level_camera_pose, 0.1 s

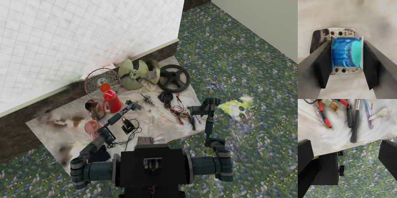R 406 1262 540, -2 100 3, 100 1 3, 80. L -139 1468 724, 14 94 30, 90 0 -43, 31. Camera 1506, -1 87 49, 100 1 0
R602816385498600503600501503080 L465867431514594530590500457031

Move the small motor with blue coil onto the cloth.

R602815385498600503600501503080 L465866431514594530590500457023
